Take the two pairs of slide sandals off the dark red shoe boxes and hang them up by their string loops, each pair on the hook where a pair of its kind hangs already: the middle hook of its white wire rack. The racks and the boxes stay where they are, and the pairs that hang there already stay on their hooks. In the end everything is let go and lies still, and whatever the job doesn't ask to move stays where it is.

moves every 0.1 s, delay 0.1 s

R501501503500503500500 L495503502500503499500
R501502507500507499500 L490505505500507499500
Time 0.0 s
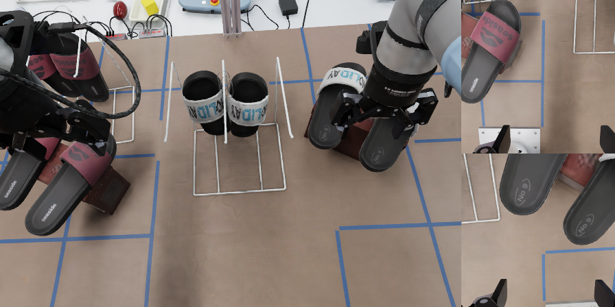C564 R552626315501599484600498496089 L433599298502600496600499504089

R502503510500510499500 L486508507499510498500
R502503513501513499500 L483509509499512498500
R502502513501512499500 L483509508499511498500
R502502514501513499500 L483509509500512498500
R502503514500513499500 L482510509500512497500
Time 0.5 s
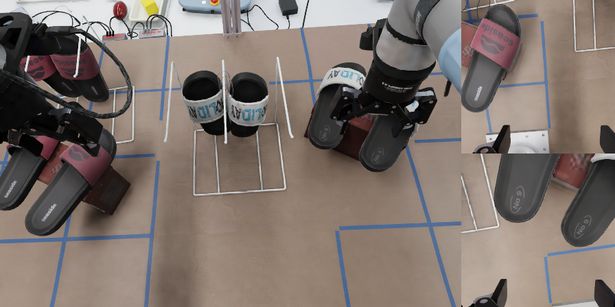C564 R552626318501599484599497486089 L429601300503600495600497494089

R502503515500514499500 L481510509500513497500
R503503515500514499500 L481511509500513497500
R503503514500513499500 L482510509500512497500
R503503514501513499500 L482510509500512498500
R502503514501513499500 L482510509500512498500
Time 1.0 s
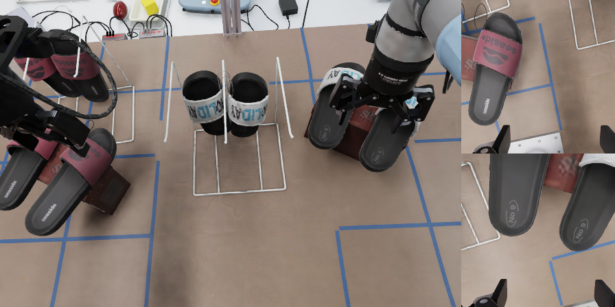C564 R553627322500599484596496472089 L423604302505600494598494481089

R502503515501513499500 L481510509499513497500
R502503515500514499500 L481510510499513497500
R502503514500513500500 L482509509499512497500
R503503514500513500500 L482510509500512497500
R503503514500513500500 L482510509500512497500
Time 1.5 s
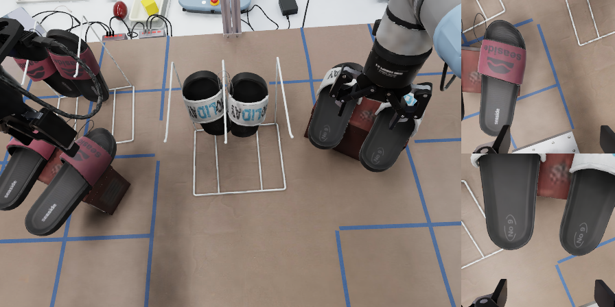C564 R553628326498599484591495459089 L418607305507599493595491469089

R503503515500513499500 L481510509500513497500
R503503515500514499500 L481511509500513497500
R502503514500513499500 L482510509500512498500
R502503514500513499500 L482510509500512497500
R502503514500513499500 L482510509501512497500
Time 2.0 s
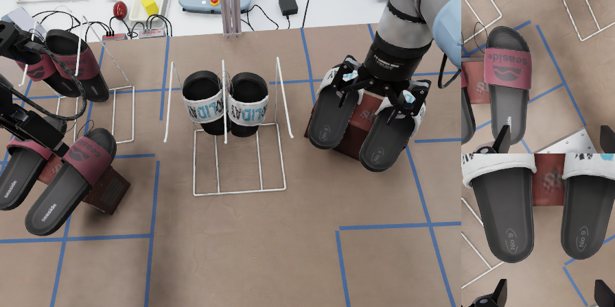C564 R554629329497599484586494449089 L413609307508599492590489458089

R502503515500514499500 L481510509501513497500
R503503515500514499500 L481510510501513497500
R503503514500513499500 L482509509500512497500
R503503514500513499500 L482510509500512497500
R503503514500513499500 L482510509500512497500
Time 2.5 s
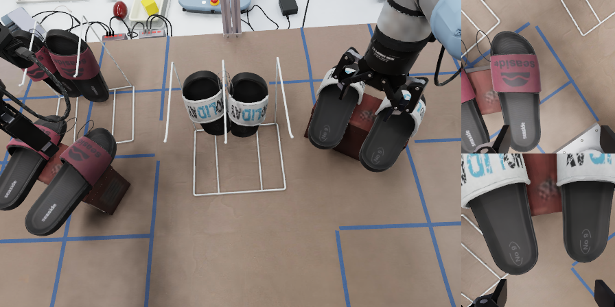C564 R555630334496599484577493436089 L407613310510599491582486445089

R502503515500514499500 L481510510501513497500
R502503515500514499500 L480510510501513497500
R502503514500513500500 L482509509501512497500
R502503514500513500500 L482509509501512497500
R503503514500513500500 L482509509501512497500
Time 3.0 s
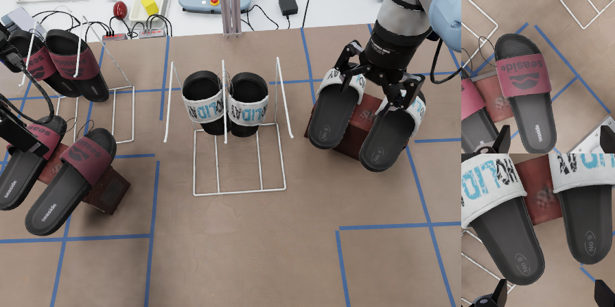C564 R555631338495599485567492426089 L401616313512599490574484435089

R503503515500513499500 L481509510501513497500
R503503515499514499500 L480509510501513497500
R503503514499513499500 L482509509501512497500
R502503514499513499500 L482509509501512497500
R502503514499513499500 L482509509501512497500
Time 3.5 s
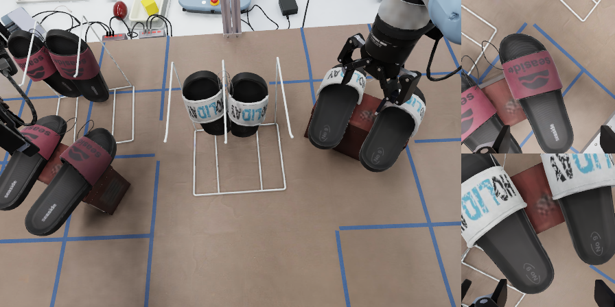C564 R556632342494599485556491418089 L396619315514598489564482426089

R502503514499513499500 L481509510501512497500
R503503515499514499500 L480510510501513496500
R503503513500513499500 L482509509501512497500
R503503513500513500500 L482509509501512497500
R503503514500513500500 L481509510501512497500
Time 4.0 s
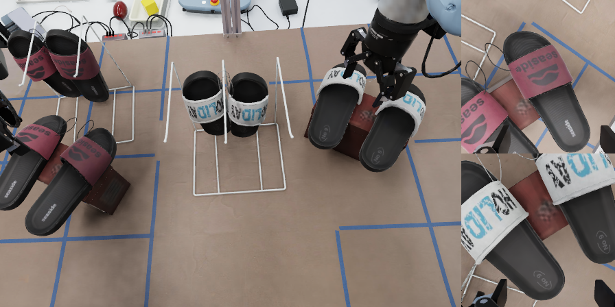C564 R557633345493599485545490412089 L391621317516598488555481419089

R502503515499514500500 L481509510502512496500
R502503515499514499500 L480510511502513496500
R502503514499513499500 L482509509502512496500
R502503513499513499500 L482509509502512497500
R503504513499513499500 L482509509501512497500
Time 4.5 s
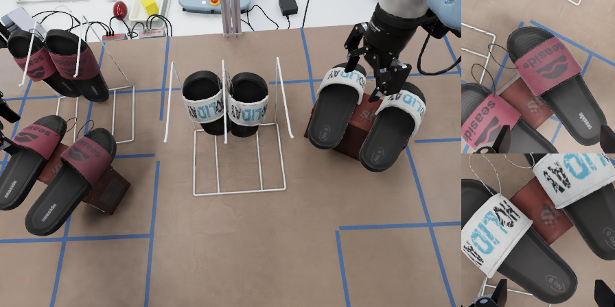C564 R557634350491599485531489406089 L385625320518597487542480411089

R503504514499514499500 L481509510501513497500
R503504515499514499500 L480510511501513496500
R503503514499513500500 L482509509501512497500
R502503514499513500500 L482509509502512497500
R502503514499513500500 L482509509502512496500
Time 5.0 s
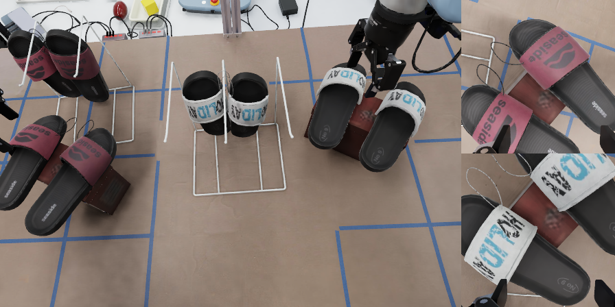C564 R558635354490598486518488402089 L379628323519597485529480406089

R502504514499514499500 L482510510502513496500
R503504515499514499500 L481510511502513496500
R503503513499512499500 L483509509502511497500
R503504514499513499500 L483509510502512497500
R503504514499513500500 L483509510502512497500
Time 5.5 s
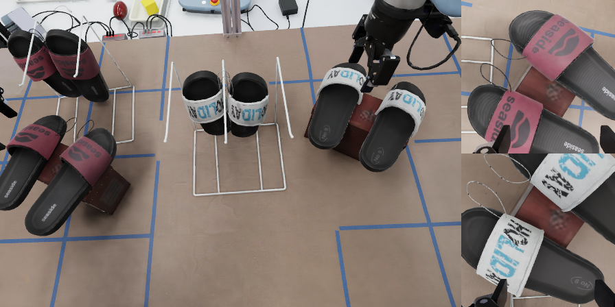C564 R558636358489598486504486401089 L374631326521597485516481403089

R502504514498514500500 L483510510502513496500
R502504514498514500500 L483510510502513496500
R502504513499512500500 L485509509502511497500
R502504512499512499500 L487508509502511497500
R502504511499511499500 L488508509502510497500
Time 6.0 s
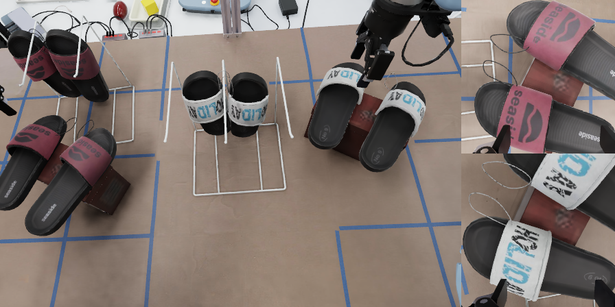C564 R559638362487598486491485402089 L369634328523596484503482402089

R502504511499511499500 L489507509502510497500
R502504511499511500500 L489507508501509497500
R502503510499510500500 L490506508501509498500
R502503509499509500500 L491506507501508498500
R502503509499508500500 L492505506501507498500
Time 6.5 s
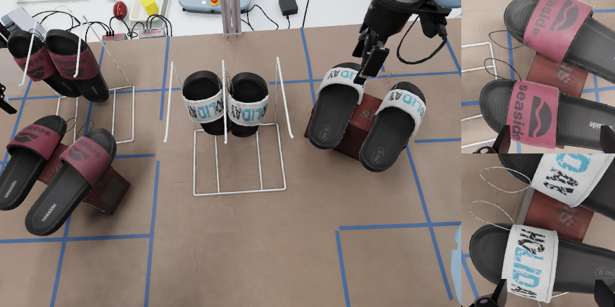C564 R559639365486598486480484403089 L366636331524596483493484402089

R501502507499506500500 L493504504501506498500
R501503506499506500500 L494504504501505498500
R501503505499506500500 L495504504501505499500
R501503505499506500500 L496504505501505499500
R501503505499505500500 L497504505501505499500
